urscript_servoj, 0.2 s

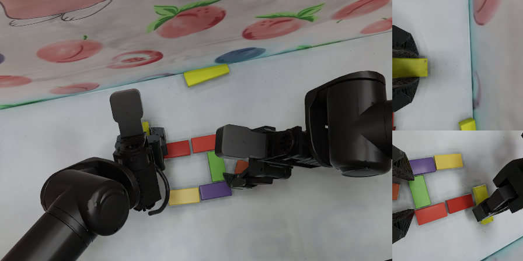R joints -55 -37 108 -99 -52 30 -7, 291 -41 52, 13 43 -89, 96 -29 0, 47. L joints -17 29 -57 -85 72 25 49, 384 113 15, 45 -1 -89, -2 -100 0, 30. Camera 177 45 1011, 19 -4 -98, -20 -98 0
servoj([-0.9584, -0.6501, 1.8817, -1.7200, -0.9151, 0.5305, -0.1135]) # right
rq_move(128) # right
servoj([-0.2965, 0.4987, -0.9925, -1.4823, 1.2604, 0.4304, 0.8470]) # left
rq_move(175) # left

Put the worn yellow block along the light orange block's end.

rq_move(125) # right
servoj([-0.2942, 0.5047, -0.9911, -1.4970, 1.2658, 0.4329, 0.8555]) # left
rq_move(255) # left
